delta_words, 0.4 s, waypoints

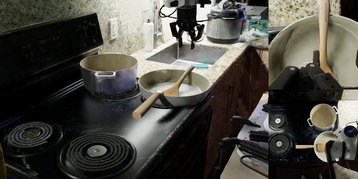R 211 342 1210, 8 99 11, 83 0 -56, 48. Camera 594, 0 41 91, 100 0 0

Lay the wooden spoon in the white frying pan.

R left 3 down 1 away 3 tipnear 1 ccw 1 close 1
